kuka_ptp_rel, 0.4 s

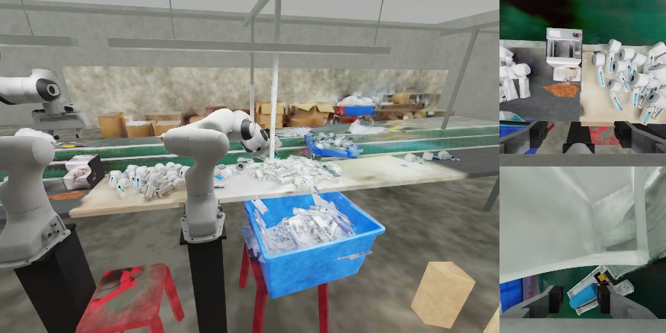R joints -31 79 -8 -42 -33 136 -139, 663 -825 33, 0 -59 -81, 10 81 -58, 37. L joints 0 -38 1 -158 -1 120 44, 336 298 314, 1 -2 -100, 3 -100 2, 78. Camera -804 -339 559, 91 -19 -37, -20 -98 0

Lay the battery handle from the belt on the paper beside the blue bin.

R: PTP_REL {A1 -0.44, A2 1.94, A3 0.10, A4 2.27, A5 0.12, A6 -0.18, A7 -0.34}
R: GRIP(37.5)
L: GRIP(77.8)
